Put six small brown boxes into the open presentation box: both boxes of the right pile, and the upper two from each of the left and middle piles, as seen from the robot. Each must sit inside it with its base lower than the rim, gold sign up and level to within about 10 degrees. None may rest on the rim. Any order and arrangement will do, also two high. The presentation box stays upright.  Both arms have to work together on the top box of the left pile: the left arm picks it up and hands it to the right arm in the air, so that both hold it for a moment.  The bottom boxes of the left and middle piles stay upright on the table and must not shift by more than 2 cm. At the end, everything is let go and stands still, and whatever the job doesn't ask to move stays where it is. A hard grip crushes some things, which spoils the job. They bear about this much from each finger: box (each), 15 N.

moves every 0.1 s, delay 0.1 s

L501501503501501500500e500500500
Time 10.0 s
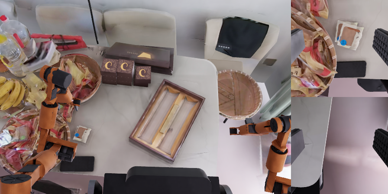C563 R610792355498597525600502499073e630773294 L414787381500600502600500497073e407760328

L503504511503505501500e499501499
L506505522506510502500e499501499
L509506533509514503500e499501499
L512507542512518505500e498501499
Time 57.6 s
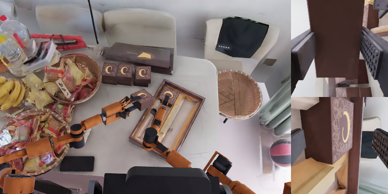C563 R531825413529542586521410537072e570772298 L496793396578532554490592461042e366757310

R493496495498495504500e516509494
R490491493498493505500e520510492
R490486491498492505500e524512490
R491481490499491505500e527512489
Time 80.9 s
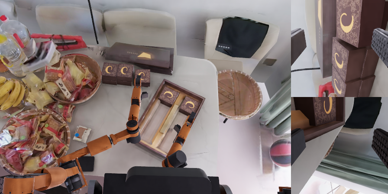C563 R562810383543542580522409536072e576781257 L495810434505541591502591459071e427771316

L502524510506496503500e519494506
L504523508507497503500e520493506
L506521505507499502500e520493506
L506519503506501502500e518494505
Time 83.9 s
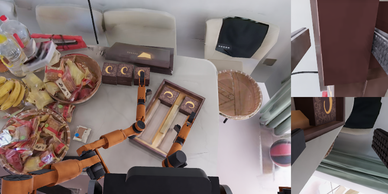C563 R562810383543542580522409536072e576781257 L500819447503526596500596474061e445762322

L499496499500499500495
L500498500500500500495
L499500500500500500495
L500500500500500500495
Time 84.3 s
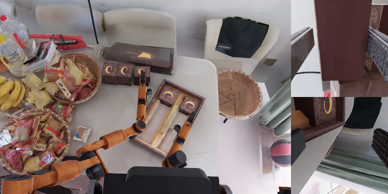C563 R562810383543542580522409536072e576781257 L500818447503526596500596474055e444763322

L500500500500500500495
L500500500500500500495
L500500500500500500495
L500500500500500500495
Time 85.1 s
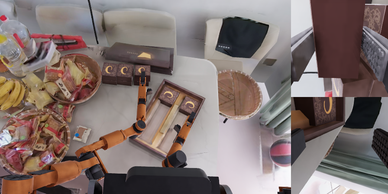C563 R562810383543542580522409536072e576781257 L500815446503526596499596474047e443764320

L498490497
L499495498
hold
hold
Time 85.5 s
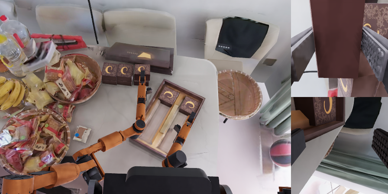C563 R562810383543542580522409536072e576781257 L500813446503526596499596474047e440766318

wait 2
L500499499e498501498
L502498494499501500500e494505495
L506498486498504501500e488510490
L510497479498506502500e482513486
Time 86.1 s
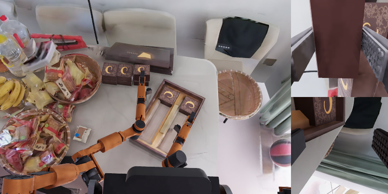C563 R562810383543542580522409536072e576781257 L501812442506528596497596472047e436769315

L513499471497508502500e478515483
L517498462496510501500e475516479
L520498454495512501500e474516476
L523497449495513500500e474515476
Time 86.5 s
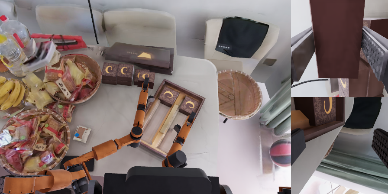C563 R562810383543542580522409536072e576781257 L507810428518533593490594469047e428775309

L524496447495513500500e475512477
L522496447495513500500e477510478
L518495454496512499500e481508481
L514495462497510499500e485506485
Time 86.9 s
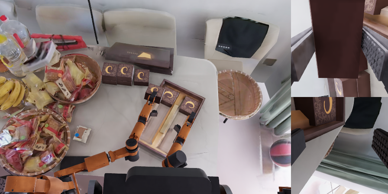C563 R562810383543542580522409536072e576781257 L516808407535538585483592465047e419779301

L508497477498506499500e491503492
L503499491e497501497
L501500498
hold
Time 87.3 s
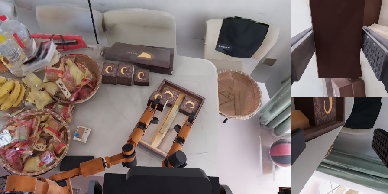C563 R562810383543542580522409536072e576781257 L518807401540540582482592465047e416780297

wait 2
L502503495499501501500e501501496
L507510485499504501500e500504488
L508512482499504500500e499504486
L504507490e499502493
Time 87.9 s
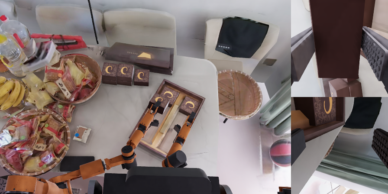C563 R562810383543542580522409536072e576781257 L520811395543541580480591464047e415781295

L501501498
hold
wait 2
L500503500500501500500
L500506500501502500500
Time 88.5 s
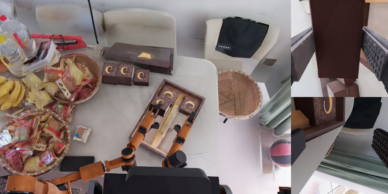C563 R562810383543542580522409536072e576781257 L521812395544541580479591464047e416782292

L499509501e508505480
L500511500e515507474
L500513499
L501512499
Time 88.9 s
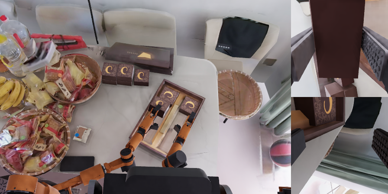C563 R562810383543542580522409536072e576781257 L520816395545541580479591465047e419783286

L500512500e512503484
L500512500e513503482
L501512499
L500511500
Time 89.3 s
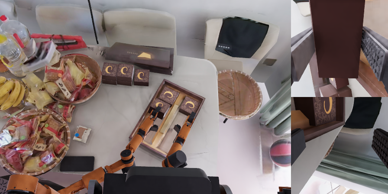C563 R562810383543542580522409536072e576781257 L520821396545541580479591465047e421784282

L500512500
L500512500
L501509500
L501507500
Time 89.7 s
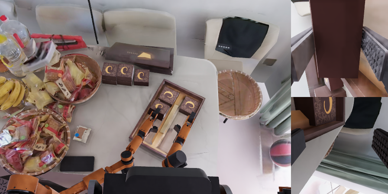C563 R562810383543542580522409536072e576781257 L520826396545541580479591465047e423784281

L500506500
L500506500
L500504500500500500526
L500502500500500500526
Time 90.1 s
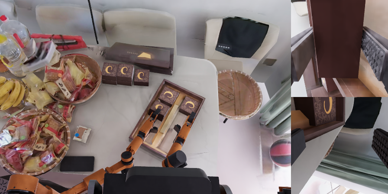C563 R562810383543542580522409536072e576781257 L520828396545540580479591466060e424784280

L500502499500500500520
L500501500500500500506
L500501500
L500501500
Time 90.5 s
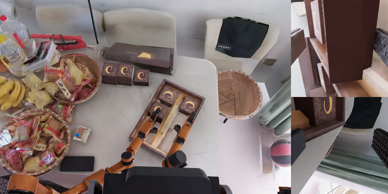C563 R562810383543542580522409536072e576781257 L520828395545541580479591465072e424784280

L500503500
L500504500
L498503497e495500502
L497501494e492501500
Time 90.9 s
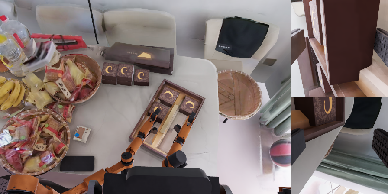C563 R562810383543542580522409536072e576781257 L520829395545541580480591465072e424784280

L497501495
L497500495
L497501495
L497501495
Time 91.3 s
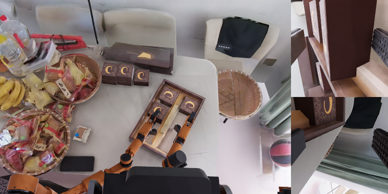C563 R562810383543542580522409536072e576781257 L519829393545540580480591465072e422785279

L499501496
L498501497
L498500496
L498500496
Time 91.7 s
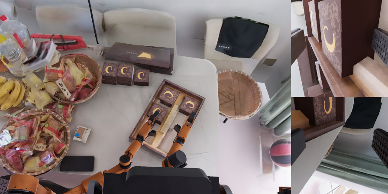C563 R562810383543542580522409536072e576781257 L518829391545540580480591465072e421785277

L498501496
L498501497
L498495497
L498489497
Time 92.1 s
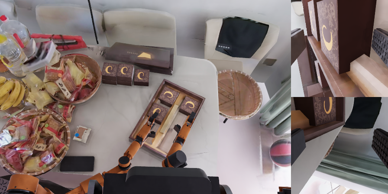C563 R562810383543542580522409536072e576781257 L517828390545540580479592466072e420785276

L499492498
L500498499e503500495
Le504500494
hold
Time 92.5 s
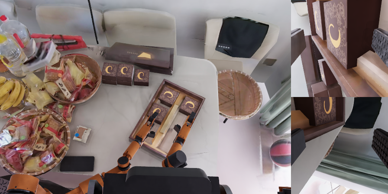C563 R562810383543542580522409536072e576781257 L517827390545541580479591465072e419785276

hold
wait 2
L498493502501501499500e492500504
L494475507504505496500e471498515
L489456509506510494500e448493529
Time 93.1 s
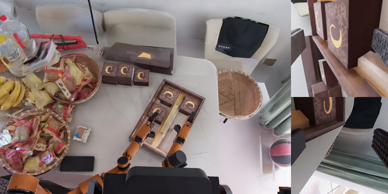C563 R562810383543542580522409536072e576781257 L517822390549537579481593468072e412784279

L485445505506514493500e433485537
L486445496504515493500e431478538
L490454490502513495500e444476531
L492472491501509497500e463482520
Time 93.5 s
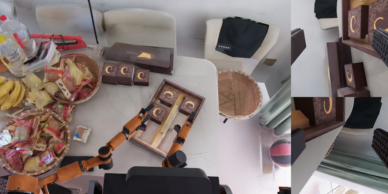C563 R562810383543542580522409536072e576781257 L511799390568527569485596477072e390778292

L496490496500503499500e485492508
L498498500
hold
hold
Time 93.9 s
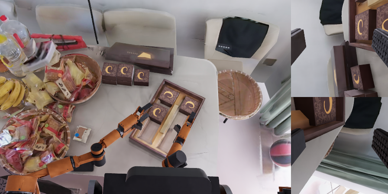C563 R562810383543542580522409536072e576781257 L510797389569527568485596477072e385775296

hold
L498503508500499501500e502500502
L491509531499495503500e509499512
L480514560498490505500e516496525
L470515584497486506500e523492537
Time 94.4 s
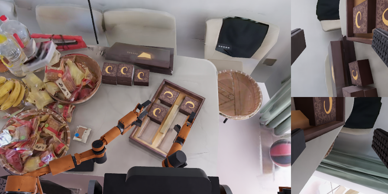C563 R562810383543542580522409536072e576781257 L506802402562531572482595474072e389773302

L462513597495483506500e529488544
L457509600493482505500e533483548
L456505595491481503500e535478549
L459500583490482502500e535474548
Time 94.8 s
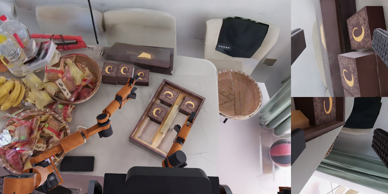C563 R562810383543542580522409536072e576781257 L488808443538544581483590460072e402767319

L466497566490484500500e532472543
L475496549490487498500e527473535
L484496532492491498500e522478525
L493496518495495499500e513486515
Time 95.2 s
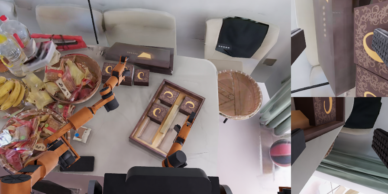C563 R562810383543542580522409536072e576781257 L477806466522555580492583445072e413757333

L499499506e505494506
L500499501
hold
hold
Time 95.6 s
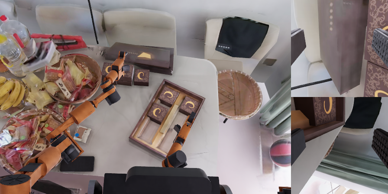C563 R562810383543542580522409536072e576781257 L476806467521556580493582444072e416754336

hold
L501501506
L502502512
L502501509
L502500509
L502502512
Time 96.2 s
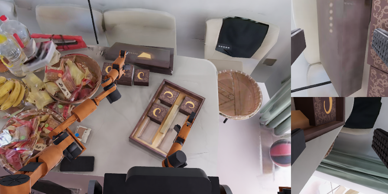C563 R562810383543542580522409536072e576781257 L477809471521557579492582443072e419752339

L503500509
L503500509501500499500
L502502512
L502500508
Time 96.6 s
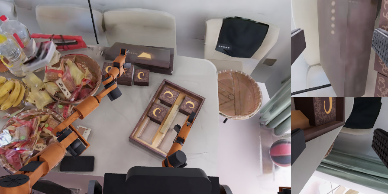C563 R562810383543542580522409536072e576781257 L478809475522556580493582444072e424748341

L503499509
L502502512
L503499509
L502504505
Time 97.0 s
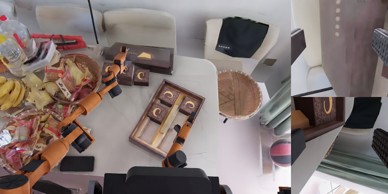C563 R562810383543542580522409536072e576781257 L479810478522556580493582444072e428744344

L501510505
L501509501
L502505498
L500504494
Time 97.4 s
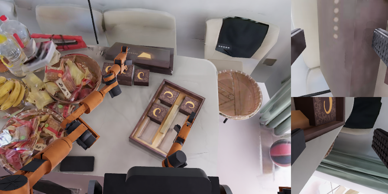C563 R562810383543542580522409536072e576781257 L479812480522555580493583445072e430743344

L500501490
L499501489e480512494
L498503489e481510495
L498502489
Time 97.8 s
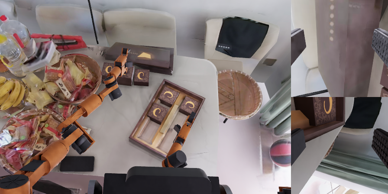C563 R562810383543542580522409536072e576781257 L480812475522555580494583445072e426747342

L498502489
L498501489
L498501490
L498502494
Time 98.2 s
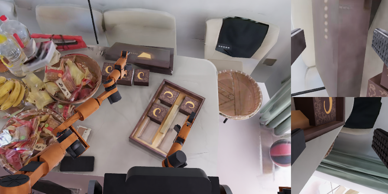C563 R562810383543542580522409536072e576781257 L479812471522555580494583445072e421751339

L499497499
L500491501
L500488500
L499488498
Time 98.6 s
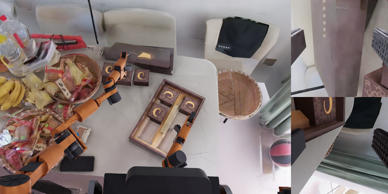C563 R562810383543542580522409536072e576781257 L479810470522556580494583444072e419752339

L499488496
L499488496
L499493498
L499498500
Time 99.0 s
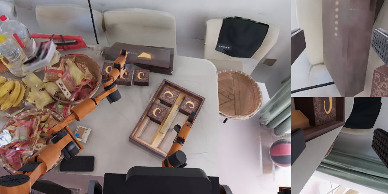C563 R562810383543542580522409536072e576781257 L479805469522555580494583444072e416751339

hold
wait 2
L499501497501500501500e499503497
L497502490502499503500e494509492
L495503481503499504500e488515486
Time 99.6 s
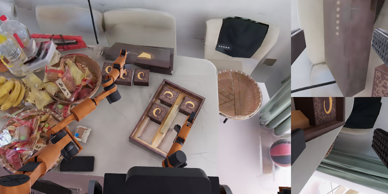C563 R562810383543542580522409536072e576781257 L478805468521555581493584446072e414754337

L493503472506499505500e482521479
L492500463508498506500e479524472
L493494455509498505500e477525468
L494486451510497502500e476524465
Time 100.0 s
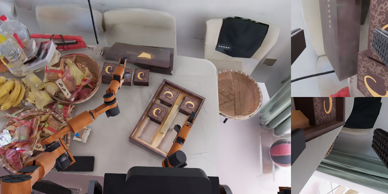C563 R562810383543542580522409536072e576781257 L475802451514544588489590457072e405763326

L494481449511497499500e476521465
L495477450511497497500e478518466
L495478455509497497500e482514471
L496481465507498496500e486510478
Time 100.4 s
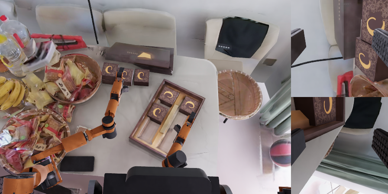C563 R562810383543542580522409536072e576781257 L473792431512530595495595470072e397770314

L496487479505499497500e491505486
L498496492e496502494
L499500498
hold
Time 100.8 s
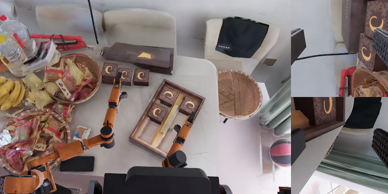C563 R562810383543542580522409536072e576781257 L472790428512527595497596473072e395771311

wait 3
L500502503e503500501
L499508510502498500500e508502501
L498516518504497499500e514503501
L500525521504498500500e518504500
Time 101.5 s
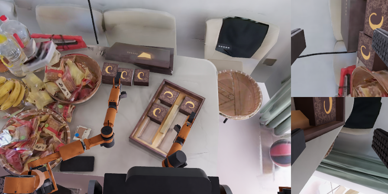C563 R562810383543542580522409536072e576781257 L471796433510524597498597476072e399772310

L501535521e521505499
L503543518e522505499
L504550512499502500500e522504499
L505549505497503501500e518503499
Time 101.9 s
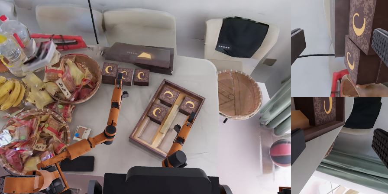C563 R562810383543542580522409536072e576781257 L472812439510523597498597477072e406774310

L505543500496502502500e515502500
L504527498497501500500e510501500
L502511499e504501499
L501502500
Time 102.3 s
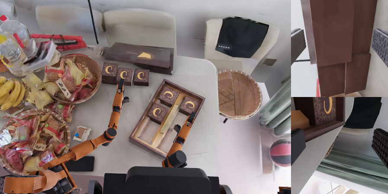C563 R562810383543542580522409536072e576781257 L473825439511527595497596473072e411774310

hold
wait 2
L501500505
L502499511
L502498513500501501500
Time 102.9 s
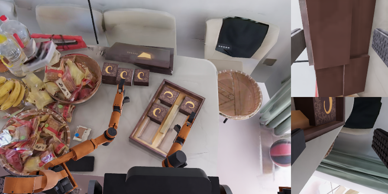C563 R562810383543542580522409536072e576781257 L474825441512528595497596472072e412773312

L502498513
L502499513
L503498513
L502499508
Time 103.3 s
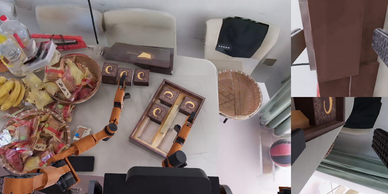C563 R562810383543542580522409536072e576781257 L474825446512528595496596472072e414772315

L501499504
L500500504
L501499505
L501499505e505500501
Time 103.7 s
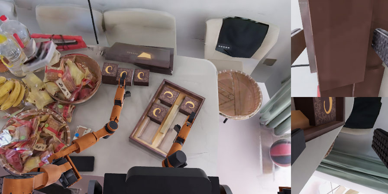C563 R562810383543542580522409536072e576781257 L475824448512528595496596473072e415771317

L501498502500500500495
L501496500500500500495
L501495499500500500495
L500495499500500500495
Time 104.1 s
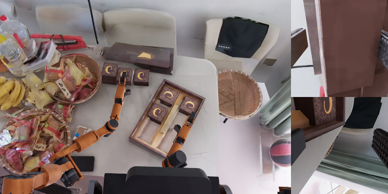C563 R562810383543542580522409536072e576781257 L476822449512527595496596473067e416771317

L500495499500500500495
L500495500500500500495
L500495500499500500495
L500496499499500500495
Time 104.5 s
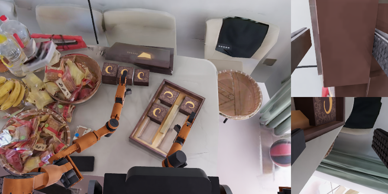C563 R562810383543542580522409536072e576781257 L476819449512528595496596473061e416771316

L501498499500500499495
L500500500500500500495
L500500500500500500495
L500500500500500500495
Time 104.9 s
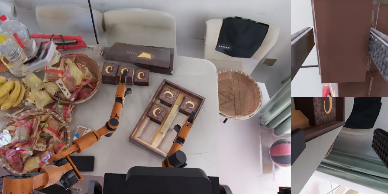C563 R562810383543542580522409536072e576781257 L476819448513528595496596473053e415771316

L500500500500500500495
L500500500500500500495
L500500500500500500495
L500500500500500500495
